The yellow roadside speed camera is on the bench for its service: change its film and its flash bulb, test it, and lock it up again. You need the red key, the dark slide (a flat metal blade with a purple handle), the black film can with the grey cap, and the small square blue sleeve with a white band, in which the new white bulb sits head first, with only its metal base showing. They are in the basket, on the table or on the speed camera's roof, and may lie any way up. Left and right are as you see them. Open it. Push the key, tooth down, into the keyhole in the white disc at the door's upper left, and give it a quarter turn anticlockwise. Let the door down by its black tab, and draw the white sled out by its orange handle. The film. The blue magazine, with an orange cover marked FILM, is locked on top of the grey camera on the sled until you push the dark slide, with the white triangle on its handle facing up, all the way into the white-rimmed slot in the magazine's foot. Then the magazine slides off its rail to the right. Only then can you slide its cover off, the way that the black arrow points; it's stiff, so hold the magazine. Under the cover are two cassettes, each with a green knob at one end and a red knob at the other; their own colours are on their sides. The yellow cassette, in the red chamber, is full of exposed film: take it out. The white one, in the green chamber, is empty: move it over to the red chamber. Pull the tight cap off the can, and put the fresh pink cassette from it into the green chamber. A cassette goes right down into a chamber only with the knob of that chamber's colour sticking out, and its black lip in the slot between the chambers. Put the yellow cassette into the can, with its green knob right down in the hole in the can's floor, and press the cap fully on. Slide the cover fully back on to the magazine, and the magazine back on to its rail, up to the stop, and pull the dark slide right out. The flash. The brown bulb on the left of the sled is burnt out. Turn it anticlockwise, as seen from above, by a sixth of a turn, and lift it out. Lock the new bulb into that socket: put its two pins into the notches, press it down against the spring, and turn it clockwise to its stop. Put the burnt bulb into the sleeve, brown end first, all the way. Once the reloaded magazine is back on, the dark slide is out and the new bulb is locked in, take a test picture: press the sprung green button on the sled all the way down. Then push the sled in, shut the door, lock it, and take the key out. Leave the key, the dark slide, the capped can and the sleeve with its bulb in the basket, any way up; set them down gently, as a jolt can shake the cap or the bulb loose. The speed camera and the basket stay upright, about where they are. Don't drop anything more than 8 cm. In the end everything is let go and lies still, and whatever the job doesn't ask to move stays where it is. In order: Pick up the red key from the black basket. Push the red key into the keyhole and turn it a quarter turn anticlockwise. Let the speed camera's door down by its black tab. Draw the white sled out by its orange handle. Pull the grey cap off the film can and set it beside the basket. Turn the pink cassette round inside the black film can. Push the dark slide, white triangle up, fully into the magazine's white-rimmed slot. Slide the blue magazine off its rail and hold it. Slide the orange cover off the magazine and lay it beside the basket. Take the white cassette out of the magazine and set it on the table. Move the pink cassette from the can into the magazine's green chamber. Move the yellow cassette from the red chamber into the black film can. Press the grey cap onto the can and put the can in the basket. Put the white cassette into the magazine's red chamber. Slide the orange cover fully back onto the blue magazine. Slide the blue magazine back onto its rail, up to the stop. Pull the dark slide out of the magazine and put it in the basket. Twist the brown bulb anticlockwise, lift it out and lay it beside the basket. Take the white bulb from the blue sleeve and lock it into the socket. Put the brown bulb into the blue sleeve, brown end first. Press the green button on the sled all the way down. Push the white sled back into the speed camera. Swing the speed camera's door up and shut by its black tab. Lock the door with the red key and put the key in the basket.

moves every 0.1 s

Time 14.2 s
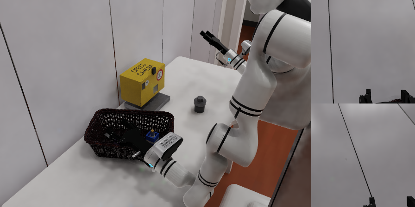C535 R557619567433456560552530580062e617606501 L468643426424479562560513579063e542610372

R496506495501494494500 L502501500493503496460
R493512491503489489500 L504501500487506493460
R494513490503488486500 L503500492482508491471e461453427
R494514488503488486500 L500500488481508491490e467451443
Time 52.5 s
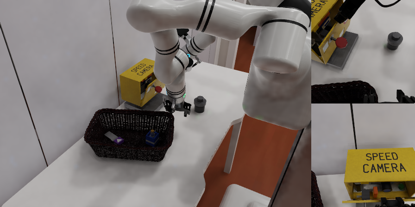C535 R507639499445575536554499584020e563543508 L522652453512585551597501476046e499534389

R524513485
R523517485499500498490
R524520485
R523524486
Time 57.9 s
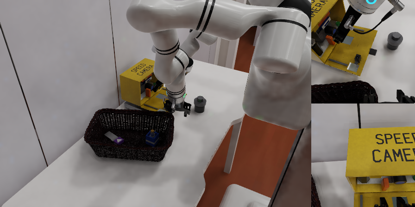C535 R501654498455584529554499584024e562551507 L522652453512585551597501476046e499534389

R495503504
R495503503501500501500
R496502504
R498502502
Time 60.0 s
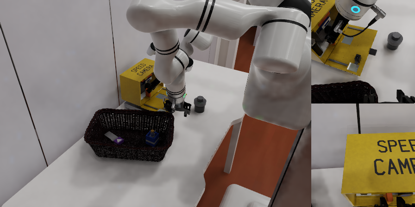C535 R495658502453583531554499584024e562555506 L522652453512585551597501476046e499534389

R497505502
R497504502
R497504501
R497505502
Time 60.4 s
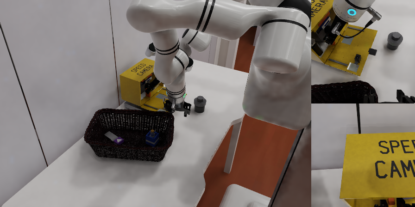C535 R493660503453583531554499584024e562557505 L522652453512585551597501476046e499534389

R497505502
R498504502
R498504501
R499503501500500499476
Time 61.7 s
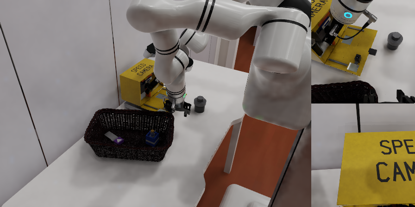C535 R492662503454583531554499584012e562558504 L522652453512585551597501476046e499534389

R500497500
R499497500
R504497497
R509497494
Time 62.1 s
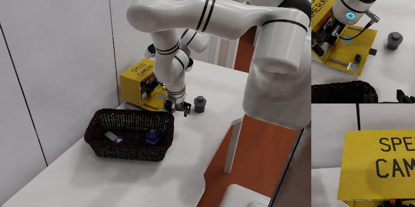C535 R494662502454583531554499584012e562558504 L522652453512585551597501476046e499534389

R516497489
R520497487
R521497486
R521497486
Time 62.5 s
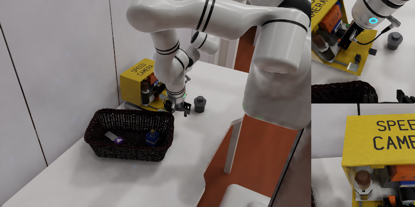C535 R503662497454583530554499584012e562558505 L522652453512585551597501476046e499534389

R520497487
R516497489
R513497491
R506497495
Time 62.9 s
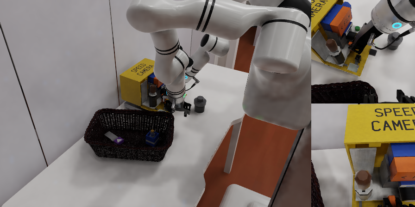C535 R509662492454583530554499584012e562558505 L522652453512585551597501476046e499534389

R505498496
R506498496
R506497496
R505497496
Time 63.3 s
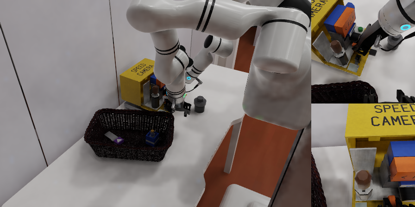C535 R512662491454583530554499584012e562558504 L522652453512585551597501476046e499534389

R505498496
R505498497
R505498497
R503498498
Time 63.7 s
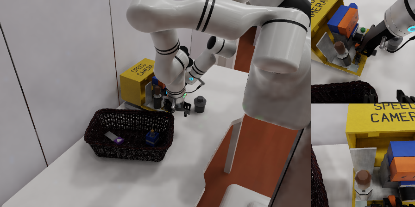C535 R514662490454583531554499584012e562559504 L522652453512585551597501476046e499534389

R501498498
R501498498
R501498498
R501498498
R501498498
R501498498
R501498498
R501498498
R501498498500500500514
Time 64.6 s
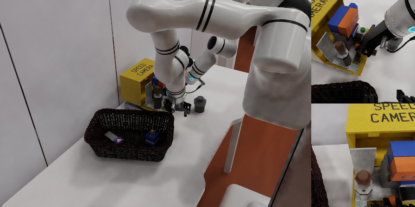C535 R514662490454583531554498584013e562559504 L522652453512585551597501476046e499534389

R501498498500500500512
R500499499500500500509
hold
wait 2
R506491495 L503495501503505495500
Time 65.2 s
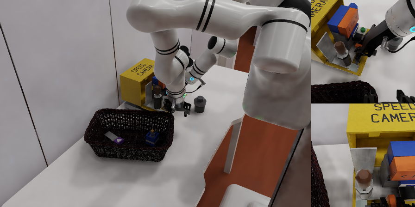C535 R514661489454583531553498585023e562559504 L522652453512585551597501476046e499534389

R513482491 L506491501506510491500
R520478495500498500500 L503493504506509493500
R526479501501495500500 L508496513505509495500
R517486503501497501500 L509496514504507497500
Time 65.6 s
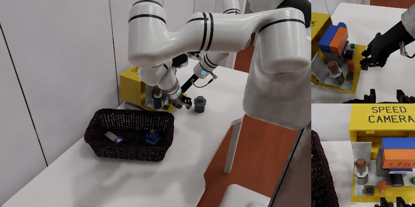C535 R523653486453583529550499586023e563554507 L525647460528578556592495461046e497544376

R514493515501494501500 L510502517501502501500
R518496525500489500500 L511505527501501505500
R521498530500490499500 L512500536502502507500
R517498530500490501500 L516503532500502505500
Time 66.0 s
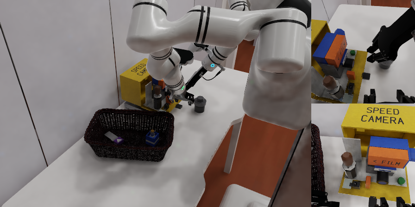C535 R530652494449583522537499593023e569550518 L528649469524579556592500460046e498543390

R517500532500489501500 L521505532498503504500
R517501532500490500500 L520507529497502503500
R516501533500489500500 L522509529497502502500
R517501533500489500500 L523511526496502502500
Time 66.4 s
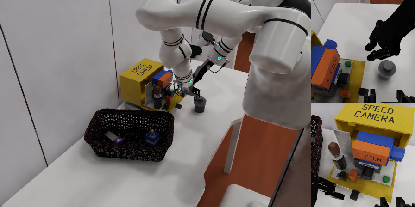C535 R536652504445583513522499598023e581545530 L534652479522582553591502459046e504540408

R516501532500491501500 L523510523495502501500
R509501522501495501500 L516506514497502501500
R509502519501496500500 L511507509498501501500
R508501515500494500500 L509508508497501500500
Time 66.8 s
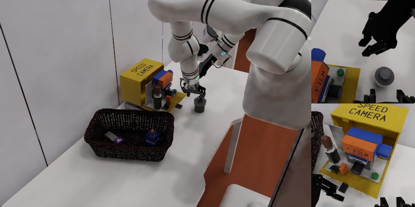C535 R540652514443582506510500599023e594540537 L541656487522585548591501458046e512540420

R510501519501495499500 L509507510
R508501515501496499500 L508506506
R507501512500497500500 L507505504498500500500
R506502510500498500500 L505503505
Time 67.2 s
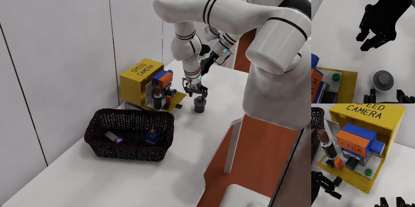C535 R543652518443582503505499600023e601537539 L544658489522586546590500457046e514542423

R505501509501498500500 L504503505
R504501508500498500500 L504504503
R504501508500498500500 L504503503499500500500
R505501509 L504503504
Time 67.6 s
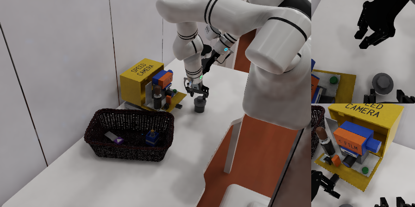C535 R544653521443582501501499600023e605537540 L545659491522586546590500457046e516543425

R503501505 L502502502
R502501503
hold
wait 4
L501501502
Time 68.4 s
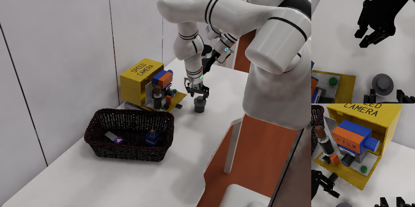C535 R545653522443582502501499600023e606537540 L546660492522586545590500457046e517543426

L502503504
L503504505
L504504505
L504503505
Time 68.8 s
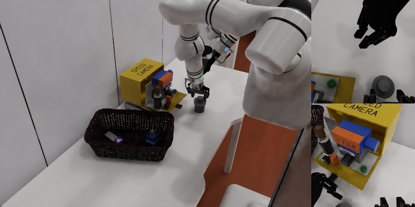C535 R545653522443582502501499600023e606537541 L546661493522587545590500457046e518544427

L504503504
L504503504
L503504505
L503504505
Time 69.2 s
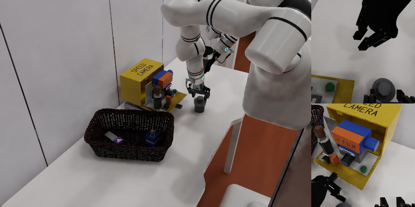C535 R545653522443582502501499600023e606537541 L547662495522587545590500457046e520546428

L503504505
L503505504
L503504504
L503505503
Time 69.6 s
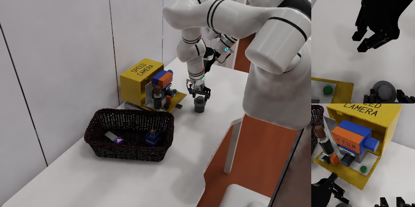C535 R545653522443582502501499600023e606537541 L548664497522586545590500457046e521548430

L503505504
L503504504
L503504503
L502505503
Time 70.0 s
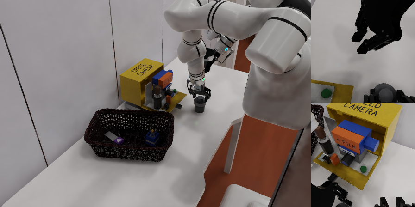C535 R545653522443582502501499600023e606537541 L549666498522586545590500457046e522550430

L502503501499500500460
L501501500499501500460
L500500501500501500468
L500500501500500500474
